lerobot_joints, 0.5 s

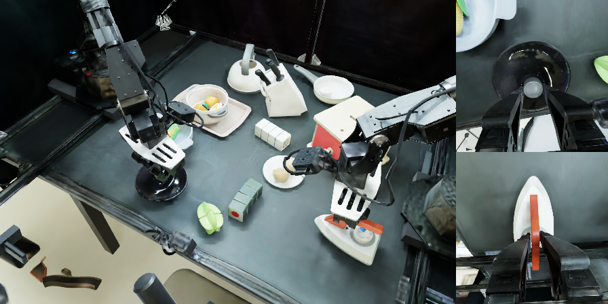R joints 32 -10 41 4 63 34, -142 -277 90, 1 -12 -99, 100 -5 1, 10. L joints -34 19 10 5 65 -117, -215 126 59, 11 1 -99, -17 -98 -2, 25. Camera -530 -223 631, 58 32 -75, 48 -88 0
{"right_j1.pos": 32.2, "right_j2.pos": -9.9, "right_j3.pos": 41.4, "right_j4.pos": 3.9, "right_j5.pos": 63.1, "right_j6.pos": 33.6, "right_grip.pos": 16, "left_j1.pos": -33.6, "left_j2.pos": 19.5, "left_j3.pos": 9.6, "left_j4.pos": 5.4, "left_j5.pos": 64.5, "left_j6.pos": -116.9, "left_grip.pos": 40}

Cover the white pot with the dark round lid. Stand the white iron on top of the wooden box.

{"right_j1.pos": 15.5, "right_j2.pos": -21.5, "right_j3.pos": 34.4, "right_j4.pos": 3.4, "right_j5.pos": 80.4, "right_j6.pos": 19.2, "right_grip.pos": 0, "left_j1.pos": -24.1, "left_j2.pos": 6.4, "left_j3.pos": 13.4, "left_j4.pos": 4.3, "left_j5.pos": 71.3, "left_j6.pos": -106.3, "left_grip.pos": 16}
